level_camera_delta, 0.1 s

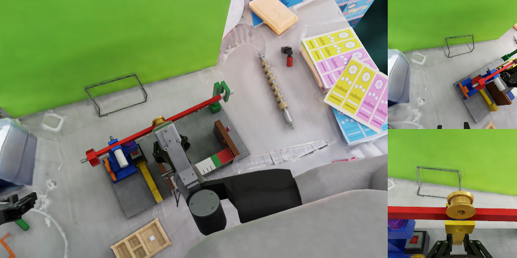R -74 816 273, -39 51 77, 89 0 46, 16. L -334 685 100, 24 82 52, 96 -27 -2, 37. Camera 928, 0 94 34, 100 0 0

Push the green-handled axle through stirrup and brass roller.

R501497499500500500484 L500500500500500500501
